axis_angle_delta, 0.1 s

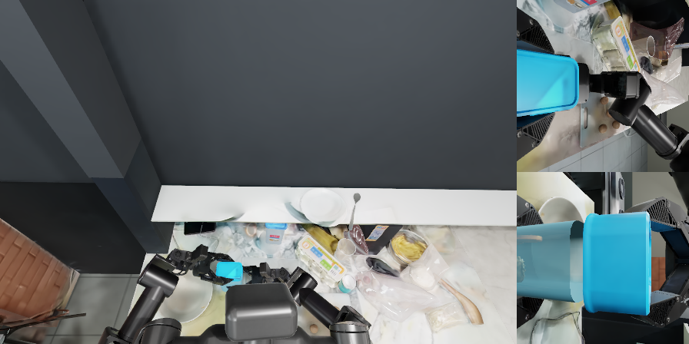R 329 112 101, 0 97 -24, 100 0 1, 59. L 329 92 212, 0 -85 -53, -100 0 0, 69. Camera -53 10 1303, 65 -2 -76, 0 -100 3

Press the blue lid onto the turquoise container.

right position: 0.0 0.0 0.0; gripper: 1.8
left position: -0.1 0.0 -0.6; rotation: -0.09 -0.74 -0.67 0.6; gripper: 2.8
